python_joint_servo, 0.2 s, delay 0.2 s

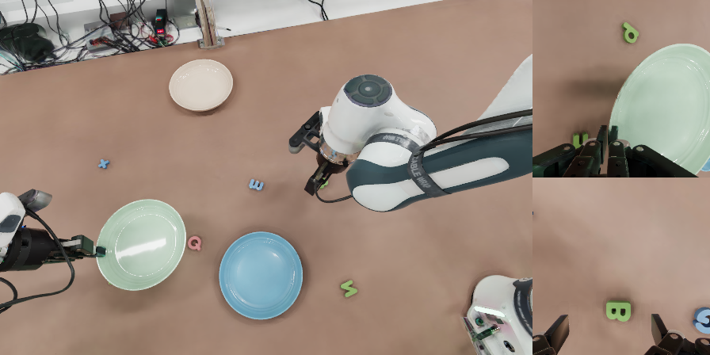R joints 22 17 15 -137 -8 154 7, 390 -206 43, 0 3 -100, 60 -80 -2, 84. L joints -25 -12 3 -165 -58 150 31, 313 343 101, 1 -45 -89, -1 -89 45, 3. Camera 141 1 747, 38 -8 -92, -22 -98 0
right.servo_j([0.380, 0.290, 0.270, -2.389, -0.141, 2.692, 0.129])
right.gripper.move(0.084)
left.servo_j([-0.436, -0.201, 0.053, -2.871, -1.006, 2.620, 0.544])
left.gripper.move(0.003)

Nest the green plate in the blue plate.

right.servo_j([0.423, 0.364, 0.220, -2.360, -0.205, 2.720, 0.184])
left.servo_j([-0.682, -0.075, -0.186, -2.778, -1.338, 2.803, 0.398])
left.gripper.move(0.000)
